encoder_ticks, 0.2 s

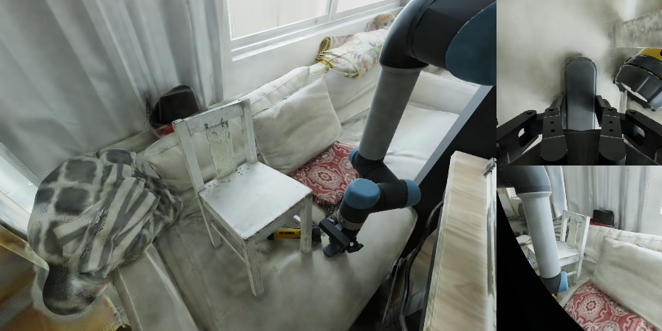R joints -133 17 77 -184 -90 -25, 230 439 90, 0 0 -100, 95 -32 0, 35. Camera 228 880 825, 48 -54 -69, -79 -61 -6
529,2240,2928,-49,1026,1768,35

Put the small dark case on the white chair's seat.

529,2234,2933,-48,1026,1767,0
